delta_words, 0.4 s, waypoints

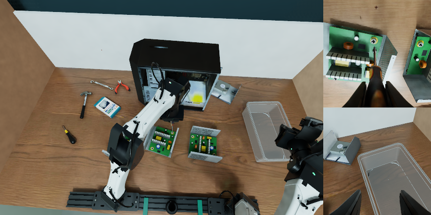R 471 584 241, 28 47 84, 94 5 -34, 39. L 46 705 333, 7 100 -2, 99 -7 -9, 19. Camera 870, 0 87 50, 100 0 0

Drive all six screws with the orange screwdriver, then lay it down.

R right 0 tipaway 0 open 1 L right 1 down 7 away 2 tipaway 0 close 19
